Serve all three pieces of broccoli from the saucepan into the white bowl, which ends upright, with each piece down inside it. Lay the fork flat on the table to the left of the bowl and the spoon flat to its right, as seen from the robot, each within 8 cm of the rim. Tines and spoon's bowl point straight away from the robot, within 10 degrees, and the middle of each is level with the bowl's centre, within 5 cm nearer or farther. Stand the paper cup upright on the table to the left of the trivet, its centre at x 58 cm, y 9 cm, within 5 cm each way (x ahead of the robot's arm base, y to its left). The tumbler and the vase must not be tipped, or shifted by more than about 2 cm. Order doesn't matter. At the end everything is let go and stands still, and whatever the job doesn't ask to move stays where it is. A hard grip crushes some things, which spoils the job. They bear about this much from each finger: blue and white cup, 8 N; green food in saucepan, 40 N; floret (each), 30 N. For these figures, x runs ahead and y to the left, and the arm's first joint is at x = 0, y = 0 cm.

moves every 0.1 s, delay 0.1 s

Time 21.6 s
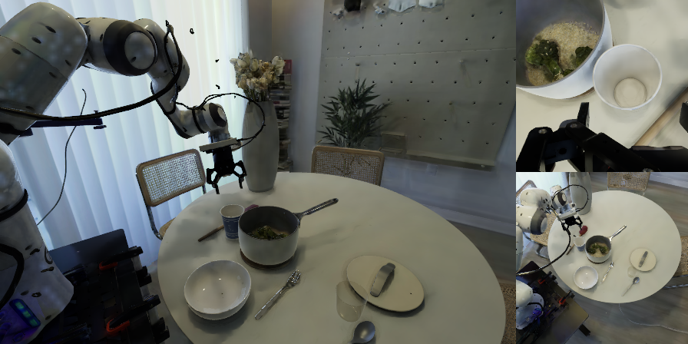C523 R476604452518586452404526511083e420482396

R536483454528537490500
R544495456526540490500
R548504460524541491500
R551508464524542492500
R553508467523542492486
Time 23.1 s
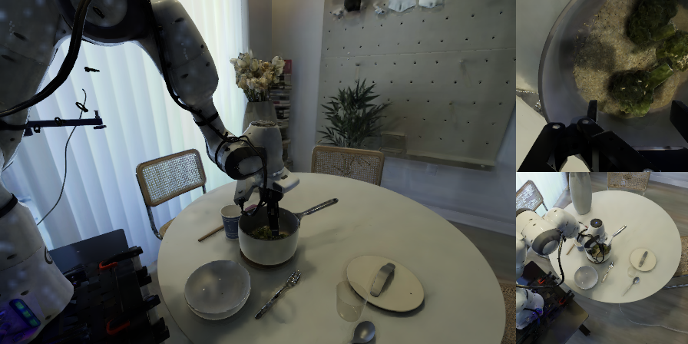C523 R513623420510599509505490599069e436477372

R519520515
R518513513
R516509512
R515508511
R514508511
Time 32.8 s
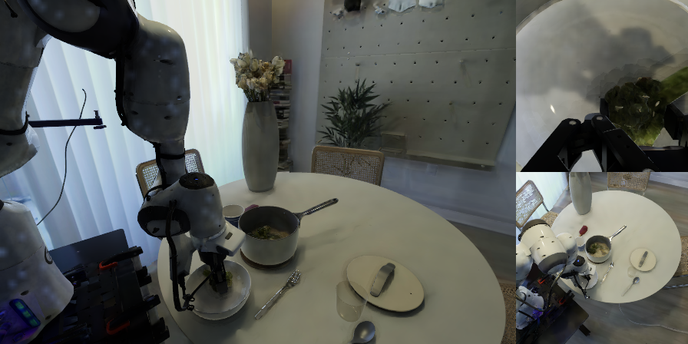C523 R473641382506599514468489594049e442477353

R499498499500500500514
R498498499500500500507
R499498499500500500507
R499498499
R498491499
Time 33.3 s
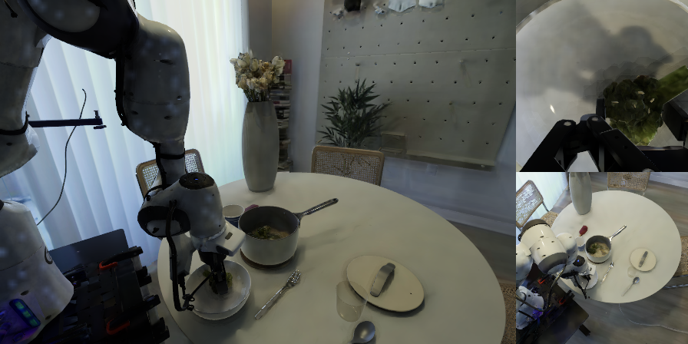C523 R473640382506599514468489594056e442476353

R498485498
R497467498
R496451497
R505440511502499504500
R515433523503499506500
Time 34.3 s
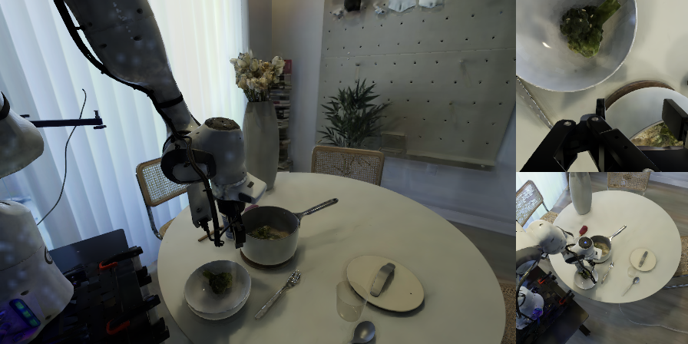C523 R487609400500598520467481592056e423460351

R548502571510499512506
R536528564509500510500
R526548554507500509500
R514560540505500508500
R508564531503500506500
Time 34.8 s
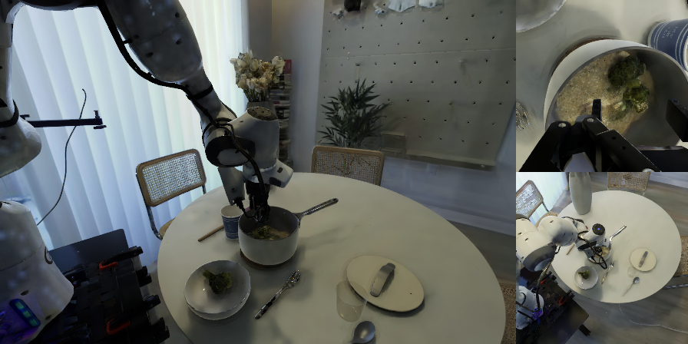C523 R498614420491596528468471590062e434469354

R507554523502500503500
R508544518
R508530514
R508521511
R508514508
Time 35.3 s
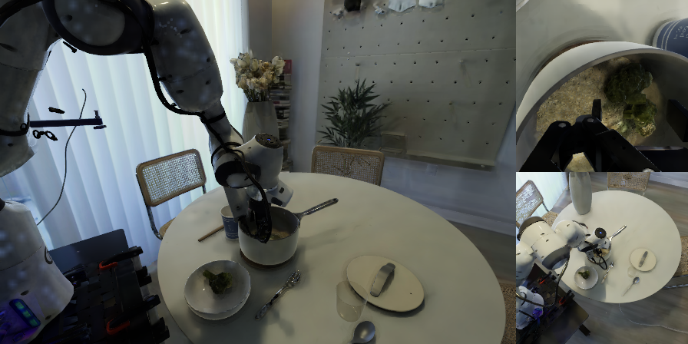C523 R497625424489595528468470590062e443478357

R508511506
R507509505
R507509505
R506510505
R505510505
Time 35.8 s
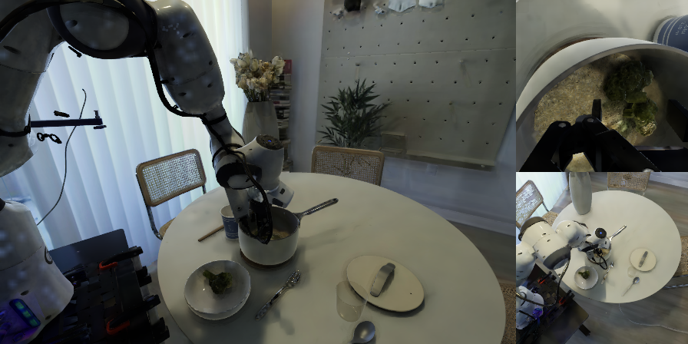C523 R498626425489595528468470590062e444479358

R504509505
R503507504
R503504502
R502501501
hold
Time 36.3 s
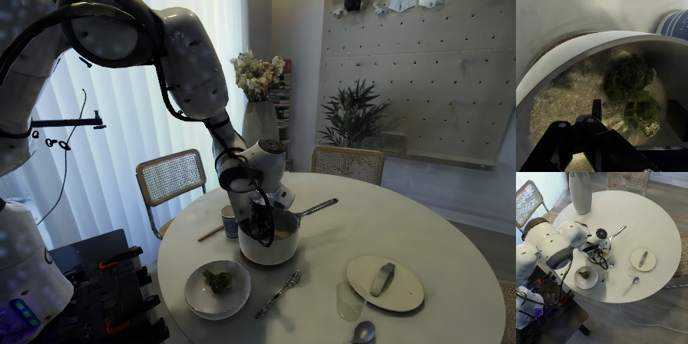C523 R499628426489595529469469590062e445482358

R500498499
R499498499
R498498499
R498498499
R498498499
R498498499
R498498499
R498498499
R498504501500501501500
R497509502499502501500
R496519505499503502500
R495529508499503502500
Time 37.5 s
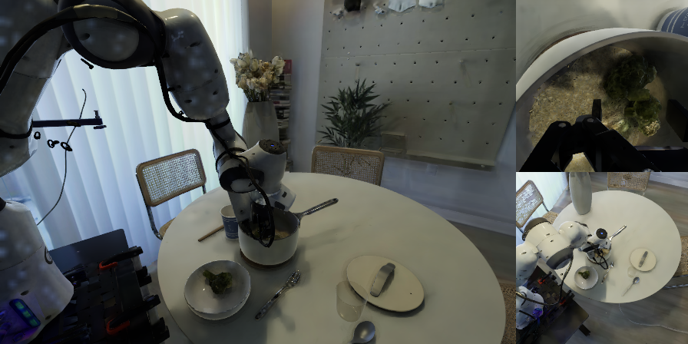C523 R499629426489595528470469590062e446483359

R497532510500503502500
R500531511
R503525509
R505518507
R506512505
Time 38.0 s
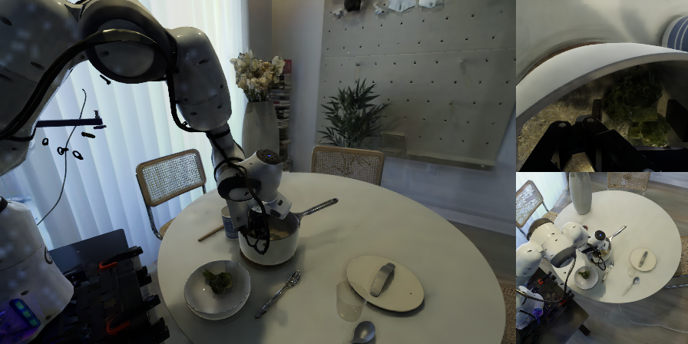C523 R496637428488595528471470591062e448487362

R506508504
R505506504
R504506503
R503506503
R502505502
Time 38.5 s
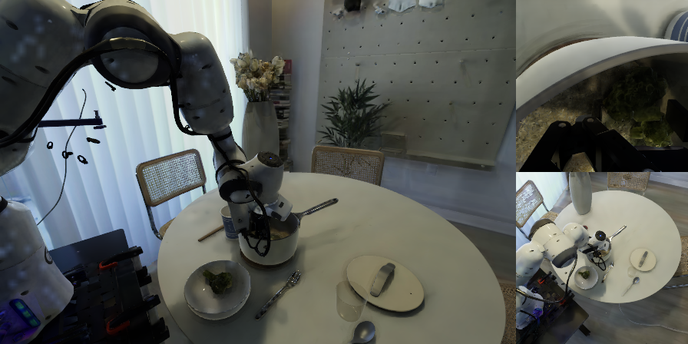C523 R498638429488595528472469591062e449489362

R501503501500500500460
R500501501500500500460
R500499500500500500460
R500498500500500500460
R499498499500500500460
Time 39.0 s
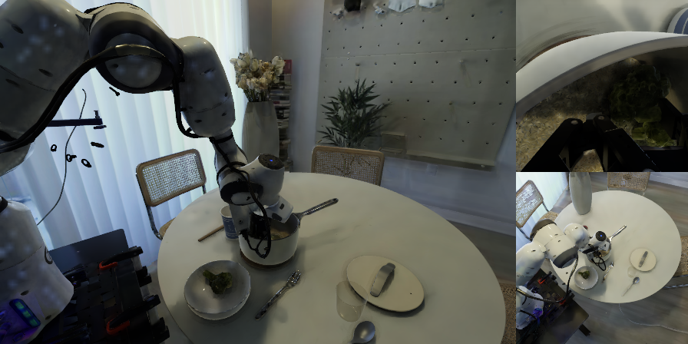C523 R498640429488595529472469591047e450490363

R499499499500500500460
R499499499500500500460
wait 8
R500492497
R500485495
R503466489
R503449483
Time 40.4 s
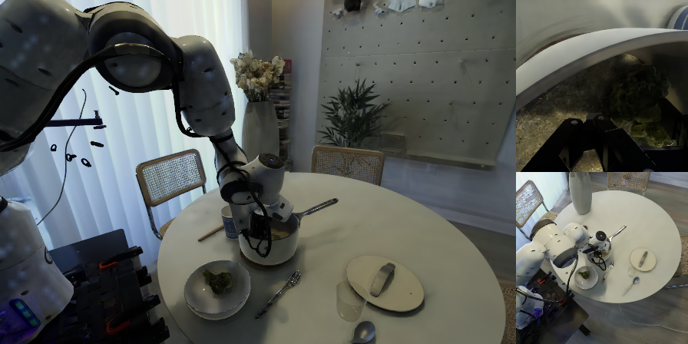C523 R499638429489595529472469591047e448487361

R502432477
R499421474
R493418466500504503490
R488421460500509503490
R478438448500522503490
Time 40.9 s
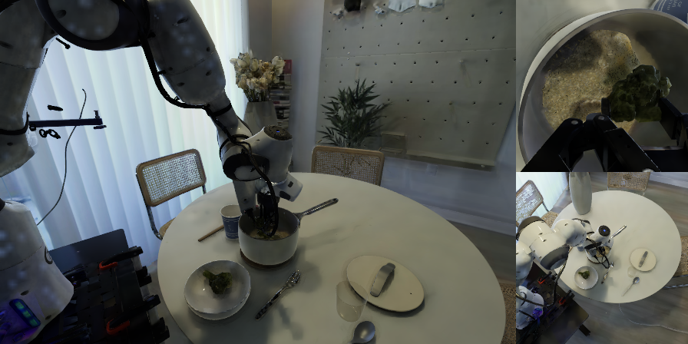C523 R505613421492595530478469592047e438473356

R470454439499533503490
R462477435499541503490
R461492436498545501490
R460505438498547500490
R462512440498547500490
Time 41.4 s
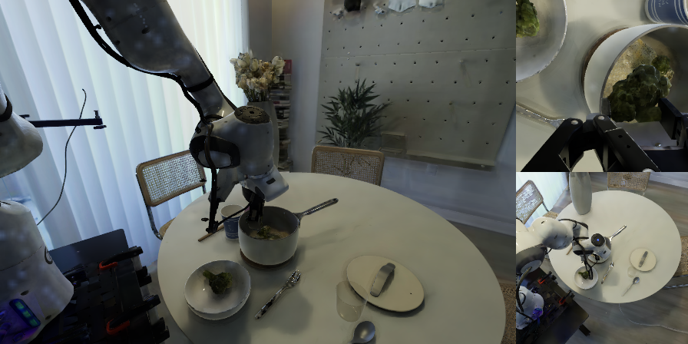C523 R496605397508595531532468589047e423460350

R464518442499548500490
R467523443499548501490
R470528444499547501490
R473535446500546501490
R478544454502543501490e571573391
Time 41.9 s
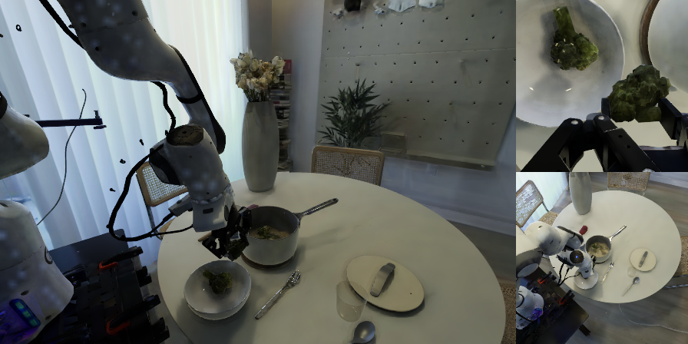C523 R484612376524596517573471562047e425462343

R482551461506543501490e564566424
R489558483509532500490
R493560499508520500490
R496550507505511500490e535530543
R498539511502505500490e526520554
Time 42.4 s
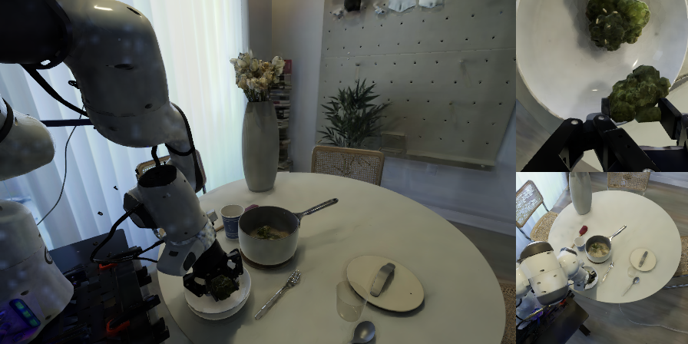C523 R479632363528595511591470530047e442478329

R501524511
R505513510
R508507507
R508504504e503503510
R507503503
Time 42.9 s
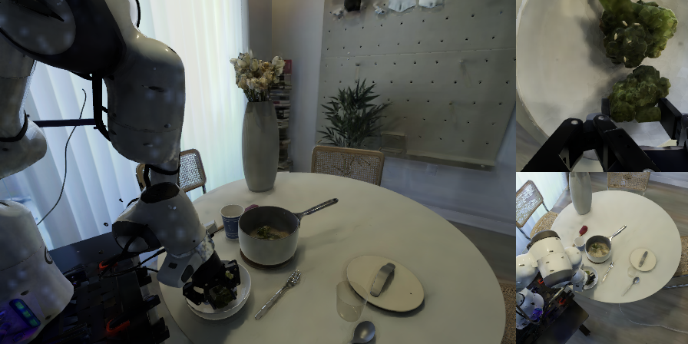C523 R478638365528595510591470528047e447481341

R506503503
R505502504
R505502504
R503502503
R500503502
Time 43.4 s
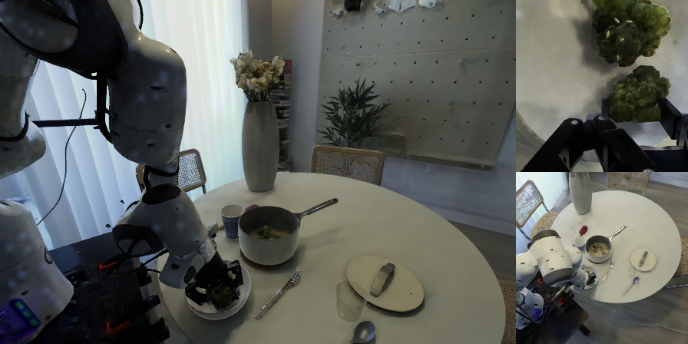C523 R480638366529595511591469528047e447482342

R499503501
R498503501
R499502500
hold
hold
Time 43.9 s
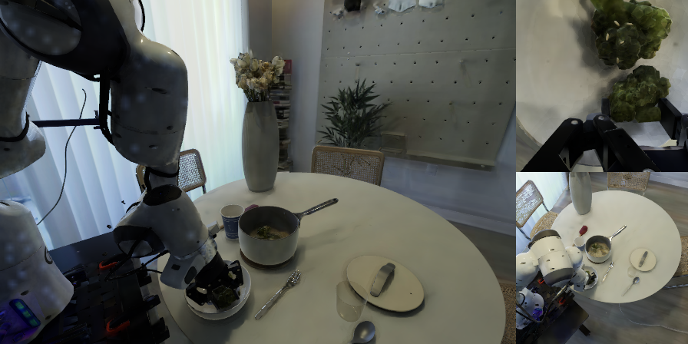C523 R479638366528595511591469528047e447482342

hold
hold
R499500500500500500514
R499500500500500500510
R499499500500500500510
hold
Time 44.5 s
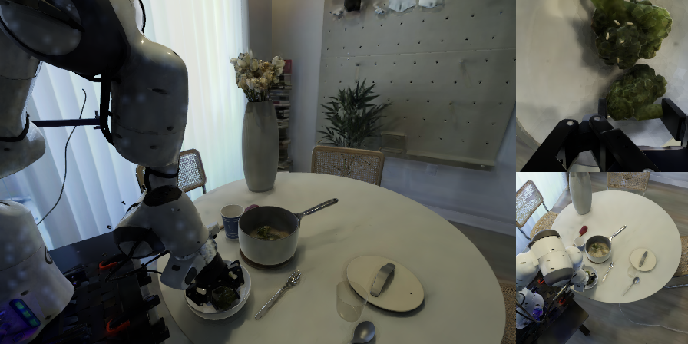C523 R479639366528595511591469528057e447482342

R499492500
R498485499
R495466498
R492448498
R497437518503499503500
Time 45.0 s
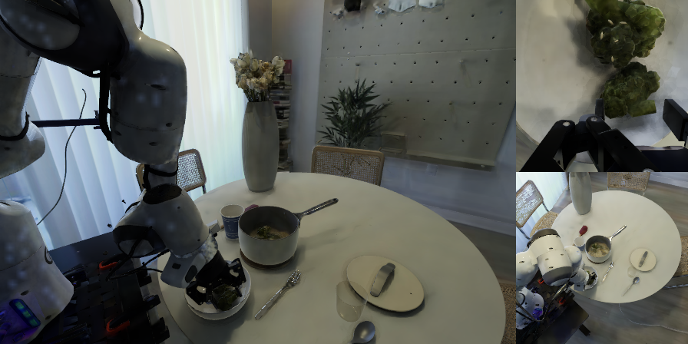C523 R480635366530595512591468528057e443478344

R504433536505498506500
R513436553506497508500
R519442561506497509500
R526453568507497510500
R530462571508497511500
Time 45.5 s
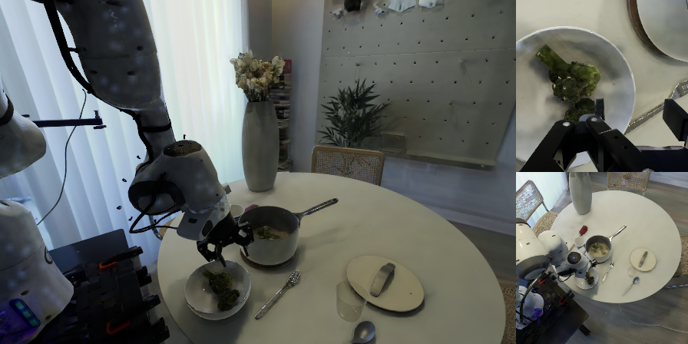C523 R486615388521596521592474529057e428463347

R534475574509497511506
R536484577509498512506
R535500577509498511500
R533514580510498511500
R527531569508498509500
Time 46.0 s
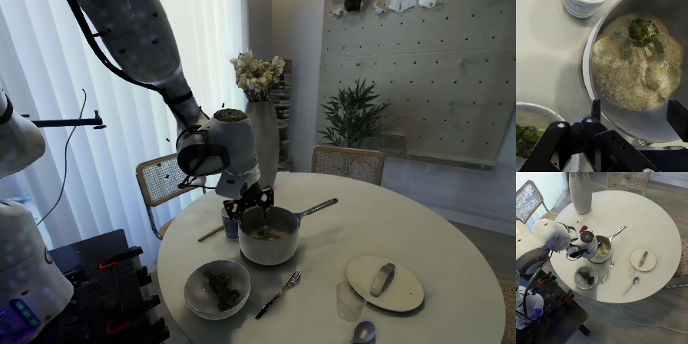C523 R498606416509595531594481530063e429465351

R522544557506499508500
R517552543504500506500
R512555534503500505500
R510546525502500503500
R510537519
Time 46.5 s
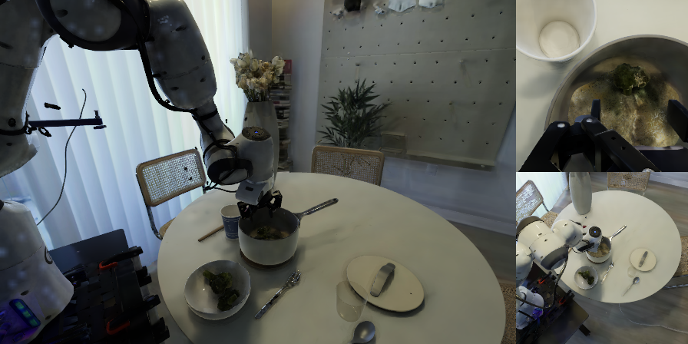C523 R501624432501594535594488531063e443478357

R510524514
R509514510
R508507507
R507503505
R506501503
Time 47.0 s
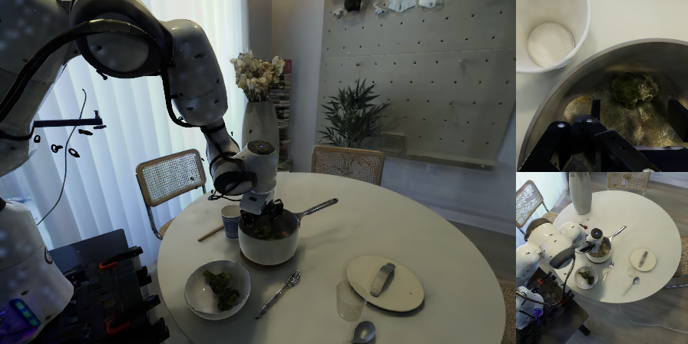C523 R502629434500593535594488531063e447484360

R505501503
R504501503
R503501502
R502501502
R501501501
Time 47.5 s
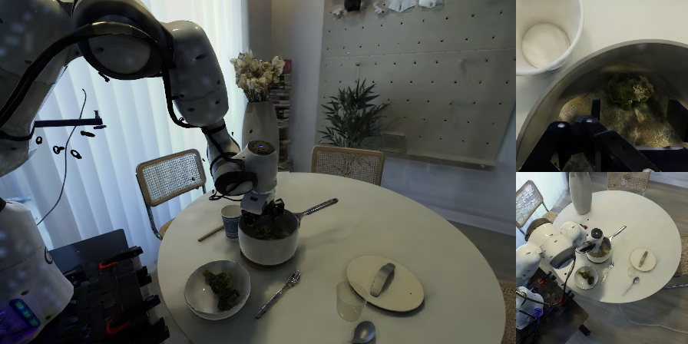C523 R503629435501593536594487530063e447485360

hold
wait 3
R500505502
R501511504499500500500
R501520508
R501527511
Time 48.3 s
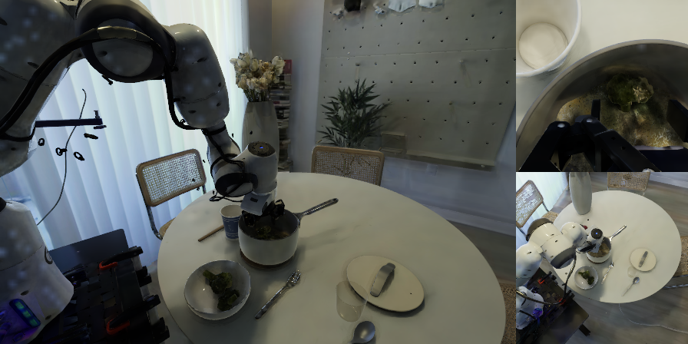C523 R504631435501594535594487530063e448487361

R501528512
R502527511
R503519508
R504513505
R504506503
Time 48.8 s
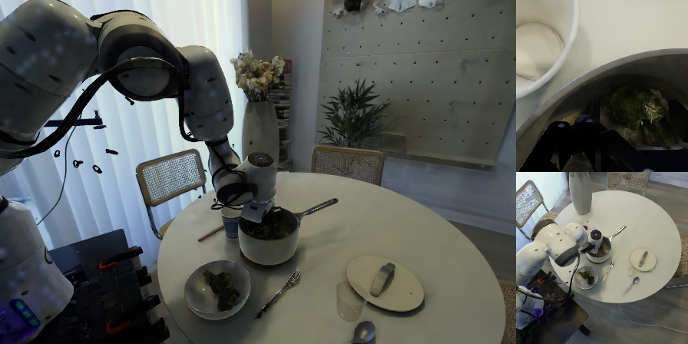C523 R503640439501594535594487530063e451493365

R503502501
hold
hold
hold
hold
R500500500499500500460
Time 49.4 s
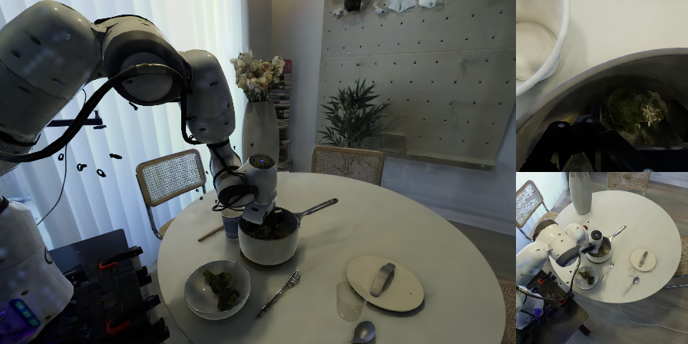C523 R504640439502594535594487530063e451495366

R500500500499500500460
R499500500499500500460
R499499500500500500460
R499499500500500501460
R499499499500500501460
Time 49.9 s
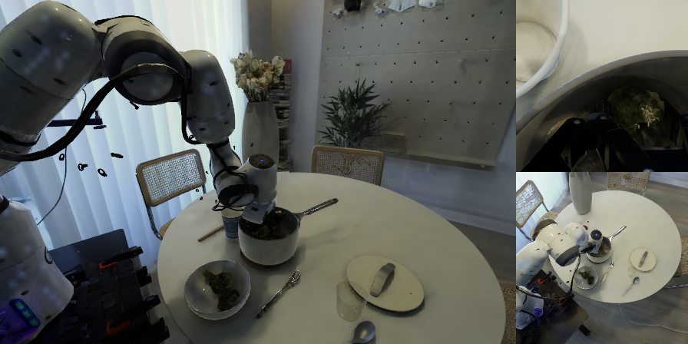C523 R504640439502594535594487530044e451494366

R499499499500500501460
R499492497
R499485494
R498466487
R497448480
R488433468499495502490
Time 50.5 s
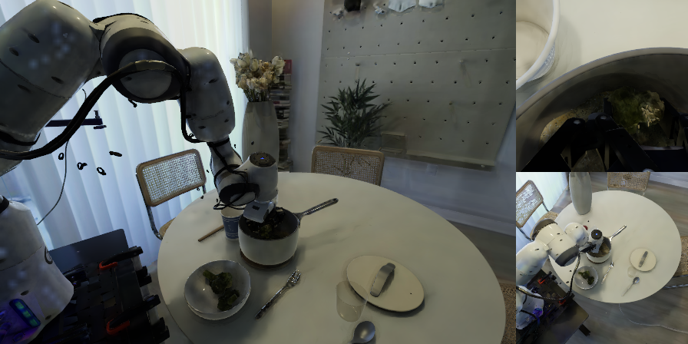C523 R507636439503593536594485529044e449490363

R479424458499490502490
R464428443498477502490
R452435431498466502490
R442451423498457501490
R438463420498451500490
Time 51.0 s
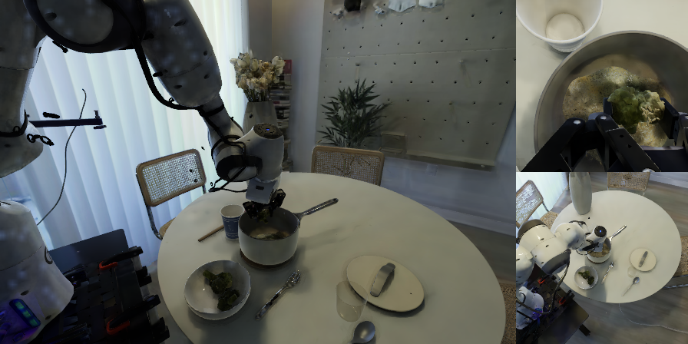C523 R500612423492593536584487553044e440474349

R437479422498449500490e455462471
R437490425498448500490e460469482
R438504429499447499490
R440513431499447499490
R441525431499447500490
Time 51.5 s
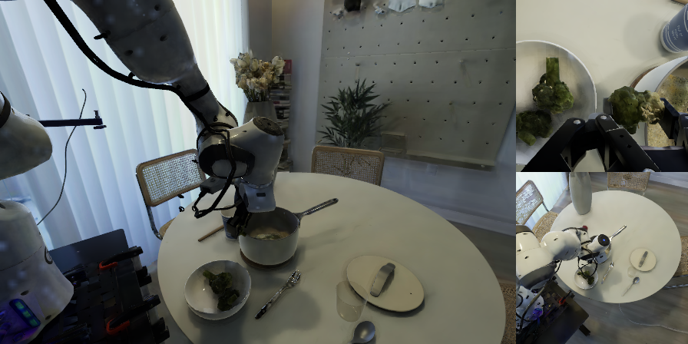C523 R481611396473594523536487593044e430465337

R443533431500447500490
R450539438500452500490
R456542446501458501490e512510494
R470548467502471501490
R483553485503482500490
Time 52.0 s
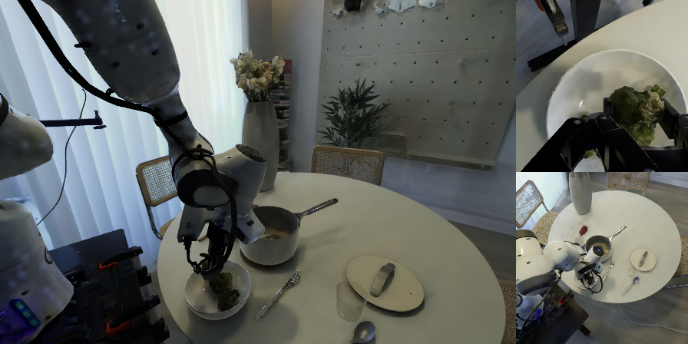C523 R464627371465593502479491597044e433468333

R492547499504490500490
R497540505504494500490
R502528506503496500490
R505518505502497499490
R505510505
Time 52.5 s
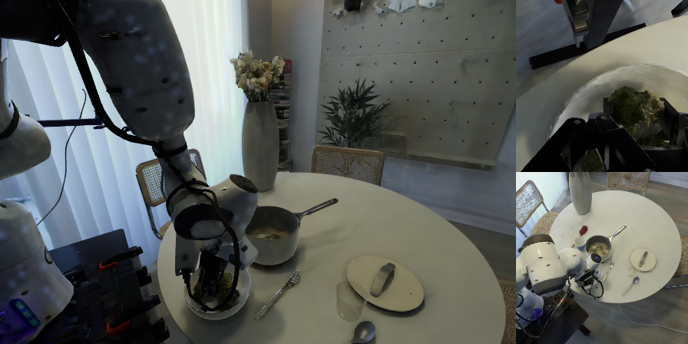C523 R461639370463593501474489596044e441475333

R505505504
R504502504
R504502504
R503502503
R502502503
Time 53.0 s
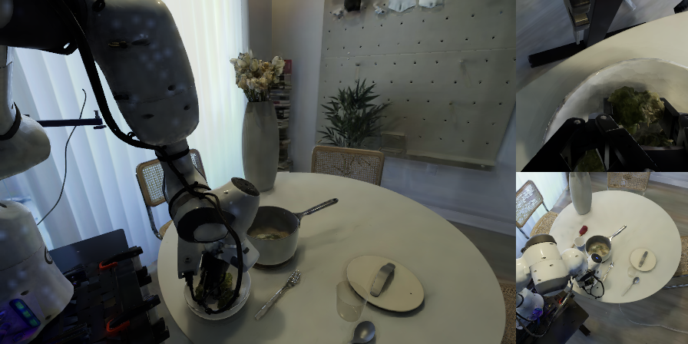C523 R462639371464593501473489596044e442477334

R502502503
R501501502
hold
hold
hold
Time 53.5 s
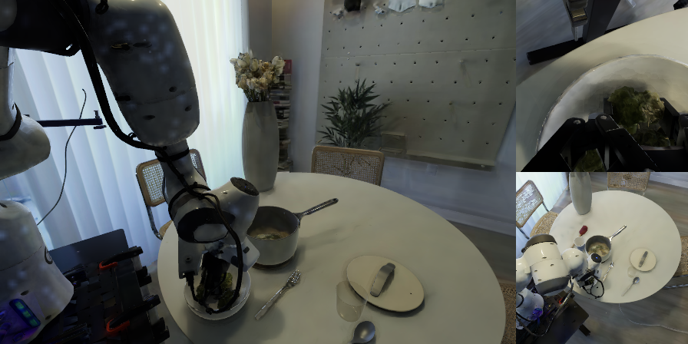C523 R462640372465593501473488595044e442477334

hold
R500500500501500500514
R500500500501500500510
R499500500501500500510
hold
R501493500
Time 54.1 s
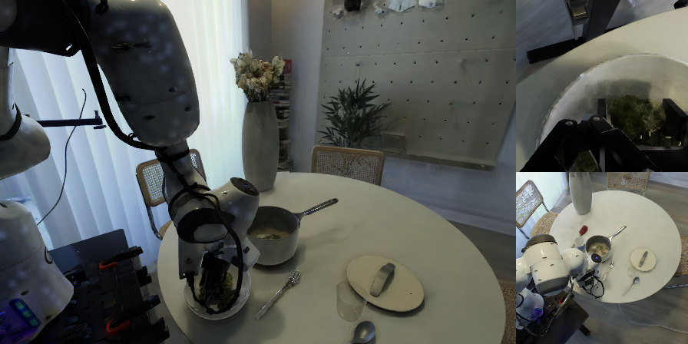C523 R462640372465594502472488595054e442476333

R502486499
R506466499
R509447499
R527441499499494497500
R543442498499487493500
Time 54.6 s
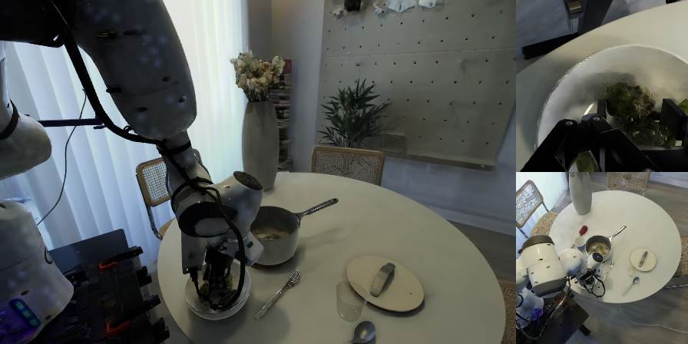C523 R467632373467594505471485595054e439474332

R562464501499480488500
R574484506500475485500
R580502508501472484480e520517512
R584514511502471484480
R577522513503474486483
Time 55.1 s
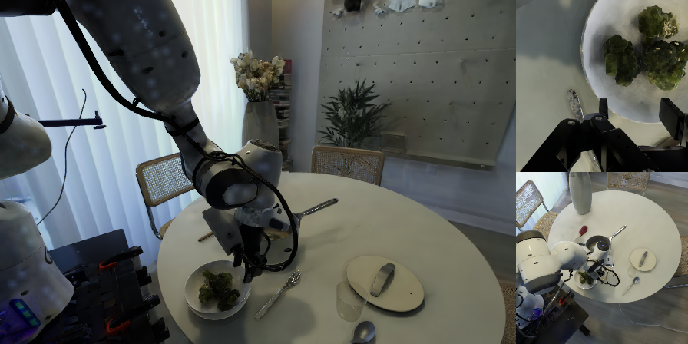C523 R498624375489599498439495579038e439473335

R570526513503478487492
R549529510502485492500
R532530507501490495500
R518525505500495497500
R511518504500497498500
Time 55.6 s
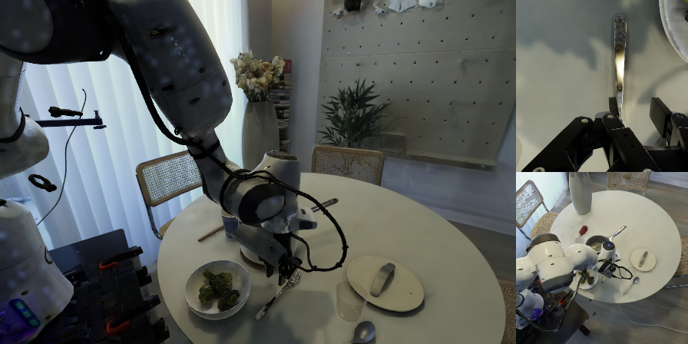C523 R512634377498600500426499567034e447482336

R507509504
R506503503
R505499502
R504499502
R503499501
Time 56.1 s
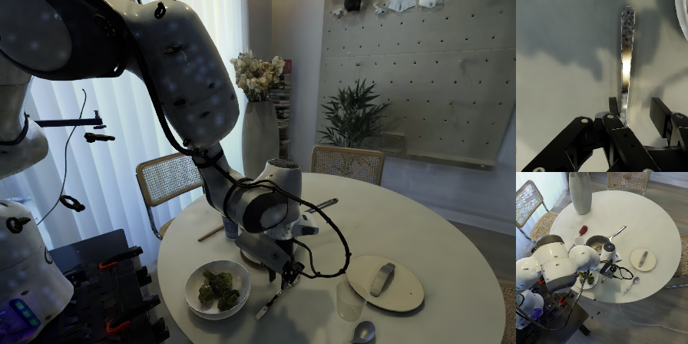C523 R513636378499600500425499567034e449484337

R503499501
R502499501
R502499501
hold
hold
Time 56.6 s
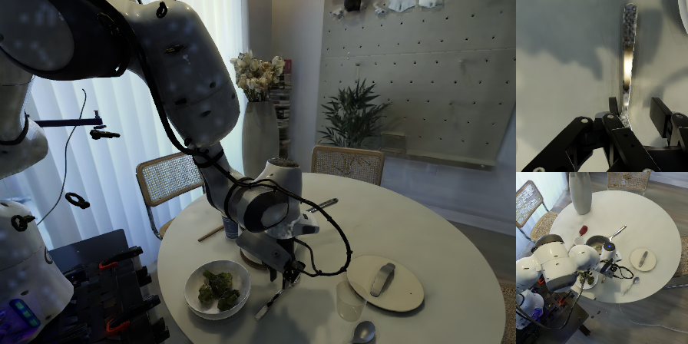C523 R514635378500600500425500566034e449485338

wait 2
R499505500
R500510500
R500519501
R500525501
R500526502
R501524502
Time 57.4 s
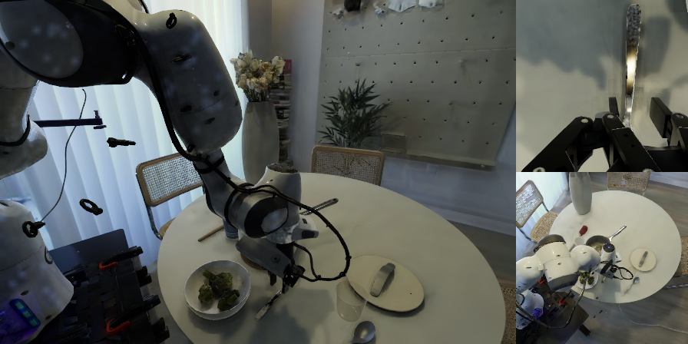C523 R513641377500600499425500566034e451487338

R502518502
R503512502
R503507502
R502503502
R501501502
